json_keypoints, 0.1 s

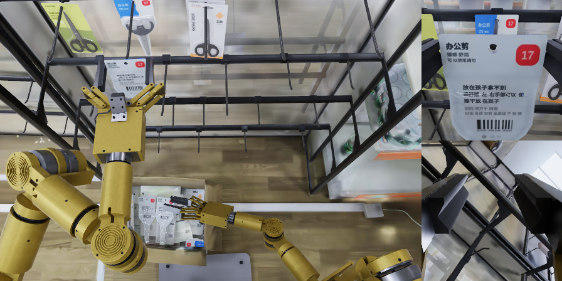R 323 99 595, 30 93 -21, -61 36 71, 43. L 494 111 1254, 98 1 -17, 1 -100 -1, 84. Camera 68 -50 1909, 35 -1 -94, -5 -100 -1
{"right": {"points": [287.4, -13.0, 620.1, 342.7, 87.4, 572.5, 304.2, 109.9, 617.5]}, "left": {"points": [375.4, 109.3, 1274.4, 494.2, 58.8, 1253.4, 493.1, 162.4, 1254.0]}}

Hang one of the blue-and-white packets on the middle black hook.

{"right": {"points": [287.4, -13.0, 620.1, 343.2, 87.1, 572.0, 303.8, 110.1, 617.9]}, "left": {"points": [377.3, 109.9, 1274.6, 496.2, 66.3, 1254.6, 495.1, 156.4, 1255.1]}}
